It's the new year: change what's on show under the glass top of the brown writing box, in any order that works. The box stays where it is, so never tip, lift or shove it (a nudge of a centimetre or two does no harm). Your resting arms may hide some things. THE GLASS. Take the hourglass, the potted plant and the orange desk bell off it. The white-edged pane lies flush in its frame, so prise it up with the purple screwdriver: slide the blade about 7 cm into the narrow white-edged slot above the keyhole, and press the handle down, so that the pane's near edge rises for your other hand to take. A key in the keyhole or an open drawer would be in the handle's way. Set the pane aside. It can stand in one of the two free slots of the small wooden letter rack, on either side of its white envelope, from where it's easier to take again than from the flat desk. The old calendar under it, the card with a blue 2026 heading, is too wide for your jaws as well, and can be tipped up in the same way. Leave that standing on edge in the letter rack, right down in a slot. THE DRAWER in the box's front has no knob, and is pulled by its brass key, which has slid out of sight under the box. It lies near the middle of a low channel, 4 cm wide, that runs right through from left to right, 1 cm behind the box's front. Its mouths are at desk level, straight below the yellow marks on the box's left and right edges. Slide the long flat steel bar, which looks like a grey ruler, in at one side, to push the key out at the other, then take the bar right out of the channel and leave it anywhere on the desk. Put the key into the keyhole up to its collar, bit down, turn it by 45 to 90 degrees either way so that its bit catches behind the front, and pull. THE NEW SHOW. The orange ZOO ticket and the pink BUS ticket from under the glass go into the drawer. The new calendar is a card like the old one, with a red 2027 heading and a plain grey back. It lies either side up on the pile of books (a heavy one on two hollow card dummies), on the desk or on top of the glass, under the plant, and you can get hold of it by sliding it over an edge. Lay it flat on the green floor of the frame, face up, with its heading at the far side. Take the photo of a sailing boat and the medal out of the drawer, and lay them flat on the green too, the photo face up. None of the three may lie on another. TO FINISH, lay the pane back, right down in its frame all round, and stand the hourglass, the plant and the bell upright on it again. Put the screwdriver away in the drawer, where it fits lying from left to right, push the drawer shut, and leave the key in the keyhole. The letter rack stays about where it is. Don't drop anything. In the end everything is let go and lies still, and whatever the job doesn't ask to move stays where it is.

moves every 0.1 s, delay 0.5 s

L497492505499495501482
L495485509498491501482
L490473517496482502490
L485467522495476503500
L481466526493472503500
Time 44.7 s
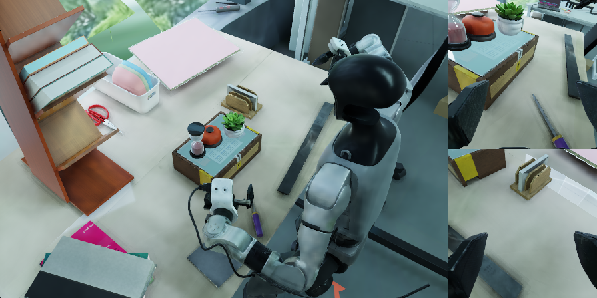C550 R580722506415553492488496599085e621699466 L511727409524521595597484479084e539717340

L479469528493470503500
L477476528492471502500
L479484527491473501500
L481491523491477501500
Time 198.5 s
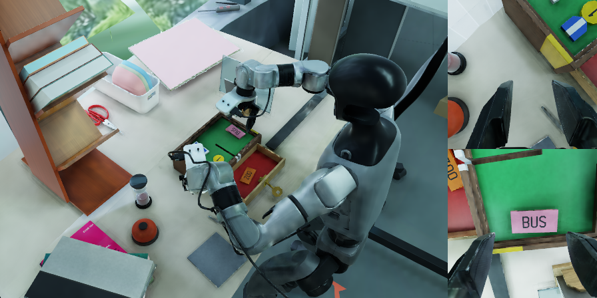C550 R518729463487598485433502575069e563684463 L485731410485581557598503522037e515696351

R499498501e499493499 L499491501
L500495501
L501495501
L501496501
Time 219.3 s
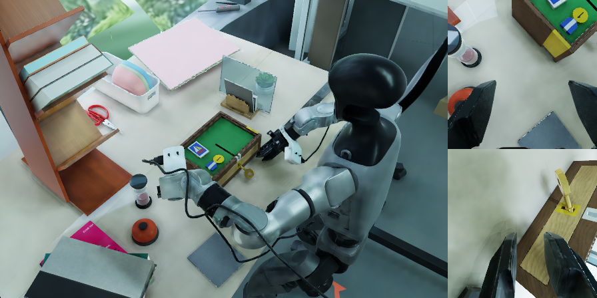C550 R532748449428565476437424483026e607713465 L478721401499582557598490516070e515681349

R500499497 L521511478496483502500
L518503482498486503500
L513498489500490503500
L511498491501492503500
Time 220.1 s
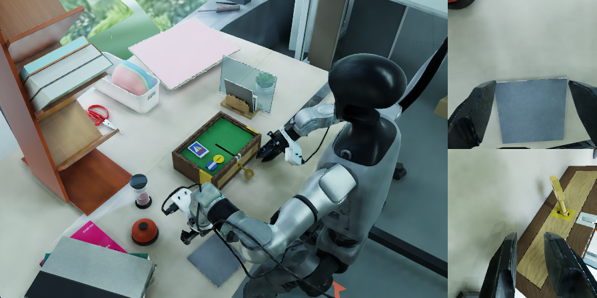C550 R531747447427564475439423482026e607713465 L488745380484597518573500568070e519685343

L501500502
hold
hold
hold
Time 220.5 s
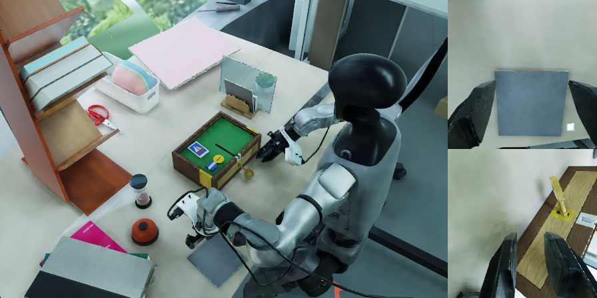C550 R531747447427564475439423482026e607713465 L489744379481597518571500570070e521682341

L500508502
L497516504
L495522504
L492523502
L493520500
L495517499
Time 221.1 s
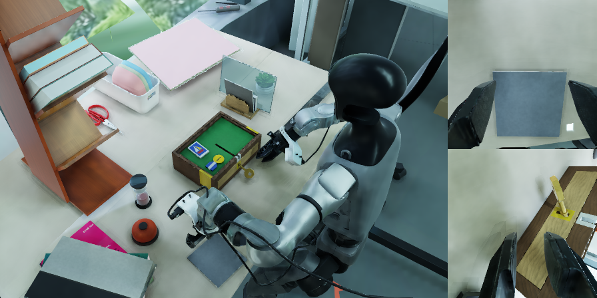C550 R531747447428564475439423482026e607713465 L489744380482597519571500570070e521683341

L496514498
L498513498
L499509497
L500505497e501508500
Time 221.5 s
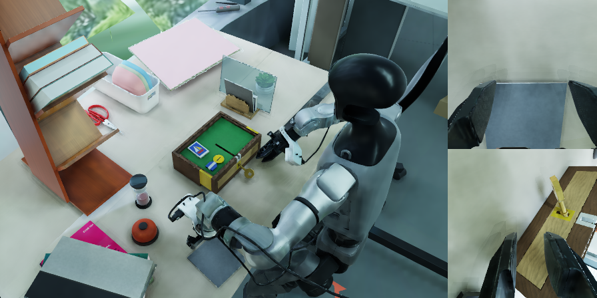C550 R531747447428564475438423482026e607713465 L488752383483597520571498570070e519689342

L502505497e501507500
L503505497
L503505496
L503505496
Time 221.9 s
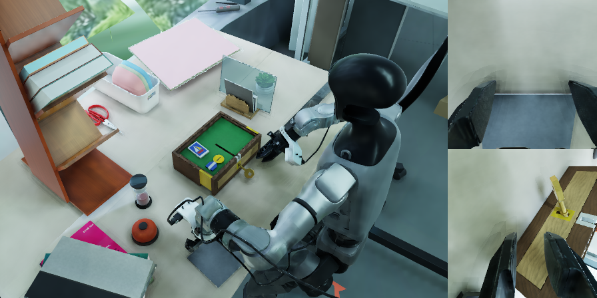C550 R531747447428564475438423482026e607713465 L487755383481596520571499570070e519691343

L503505497
L504505497
L508504492
L513502488
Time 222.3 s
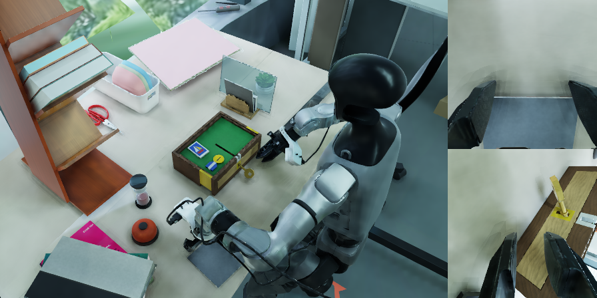C550 R531747447428564475438423482026e607713465 L486755383480596520571500571070e519693343

L517502484
L518502486
L518503488
L517502487
L518502487
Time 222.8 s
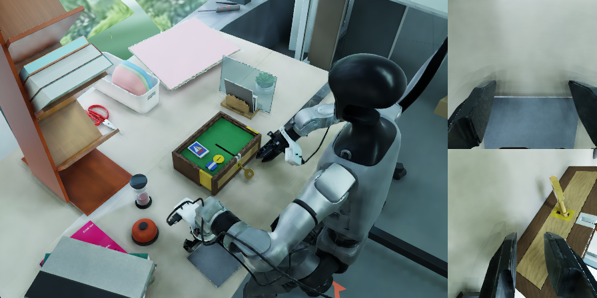C550 R531747447428564475439423482026e607713465 L487755382480596520570500571070e520692342

L518503488
L513503493e506492496
L512503494e505494497
L511502494
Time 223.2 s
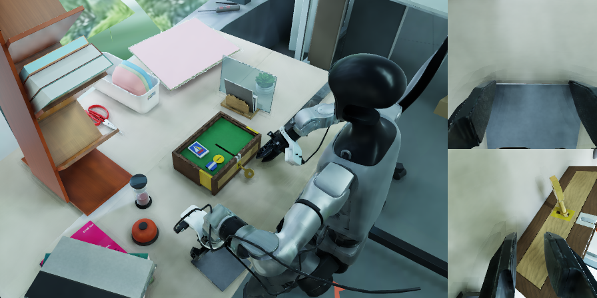C550 R531747447428564475439423482026e607713465 L492755376480596519570501571070e523686338

L512502492
L510503494
L508502496
L509503494
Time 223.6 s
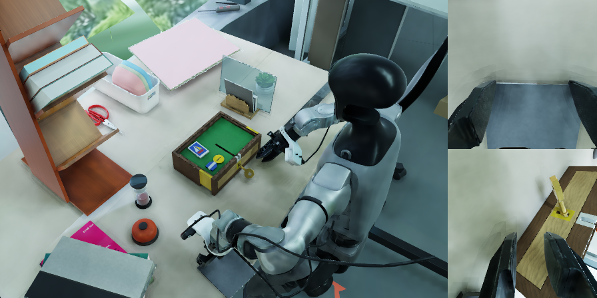C550 R531747447428564475439423482026e607713465 L495755373479596519570501572070e525680337

L510503493
L508503495
L507503496
L505503496
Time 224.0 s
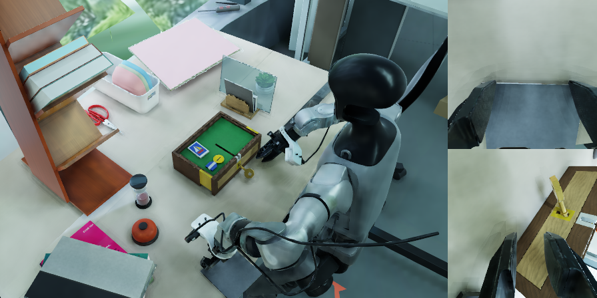C550 R531747447428564475439423482026e607713465 L497755370479596518571502571070e526676338

L504503495
L504503495
L504503495
L503502496
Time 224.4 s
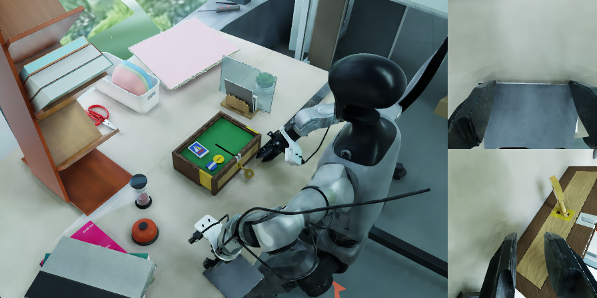C550 R531747447428564475439423482026e607713465 L499755370480596519572501570070e524670342

L503502496
L503502496e502503496
L503502496e502503496
L503503496
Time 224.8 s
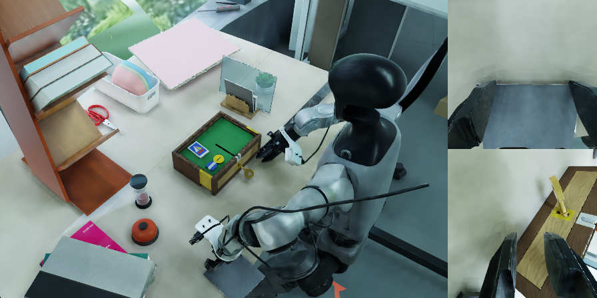C550 R531747447428564475439423482026e607713465 L500755370480596520571500570070e524670342

L502502497
L502502498
L502502498
L499500501
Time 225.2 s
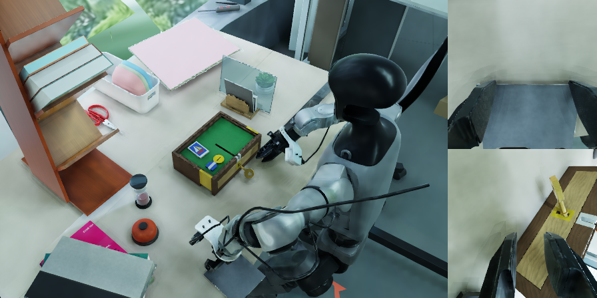C550 R531747447428564475439423482026e607713465 L500755370480596520571500571070e524670342

L495498505
L493488507501498500500
L491477509503497501500
L482477523510488506500e504496497
